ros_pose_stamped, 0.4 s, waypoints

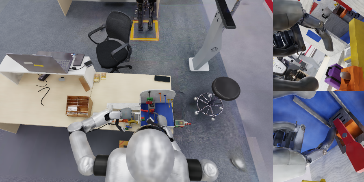R 379 -65 117, 28 59 -76, 96 -21 20, 54, tips 49 110 115, 44 178 115, 15 109 55, -1 115 59, -24 114 57. L 387 140 134, 55 -3 -83, -1 100 -5, 47, tips 44 -115 100, 45 -160 130, 17 -105 64, 1 -110 63, -23 -110 63. Camera -19 39 1316, 47 3 -88, 4 -100 -1
right_pose: {position: {x: 0.3786, y: -0.0647, z: 0.1174}, orientation: {x: -0.708, y: -0.615, z: -0.320, w: 0.137}}
right_gripper: {position: 0.0538}
right_thumb: {thumb_x: 0.0494, thumb_y: 0.1105, thumb_z: 0.1145}
right_index: {index_x: 0.0436, index_y: 0.1780, index_z: 0.1152}
right_middle: {middle_x: 0.0154, middle_y: 0.1089, middle_z: 0.0548}
right_ring: {ring_x: -0.0007, ring_y: 0.1154, ring_z: 0.0593}
right_little: {little_x: -0.0243, little_y: 0.1139, little_z: 0.0572}
left_pose: {position: {x: 0.3868, y: 0.1403, z: 0.1340}, orientation: {x: -0.012, y: 0.957, z: -0.021, w: 0.288}}
left_gripper: {position: 0.0468}
left_thumb: {thumb_x: 0.0437, thumb_y: -0.1151, thumb_z: 0.0997}
left_index: {index_x: 0.0454, index_y: -0.1597, index_z: 0.1297}
left_middle: {middle_x: 0.0168, middle_y: -0.1052, middle_z: 0.0639}
left_ring: {ring_x: 0.0012, ring_y: -0.1099, ring_z: 0.0632}
left_little: {little_x: -0.0225, little_y: -0.1101, little_z: 0.0626}

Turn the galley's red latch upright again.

right_pose: {position: {x: 0.3791, y: -0.0641, z: 0.1170}, orientation: {x: -0.711, y: -0.611, z: -0.320, w: 0.136}}
right_gripper: {position: 0.0519}
right_thumb: {thumb_x: 0.0495, thumb_y: 0.1103, thumb_z: 0.1146}
right_index: {index_x: 0.0436, index_y: 0.1782, index_z: 0.1152}
right_ring: {ring_x: -0.0007, ring_y: 0.1154, ring_z: 0.0592}
left_gripper: {position: 0.0493}
left_thumb: {thumb_x: 0.0435, thumb_y: -0.1157, thumb_z: 0.0990}
left_index: {index_x: 0.0453, index_y: -0.1593, index_z: 0.1297}
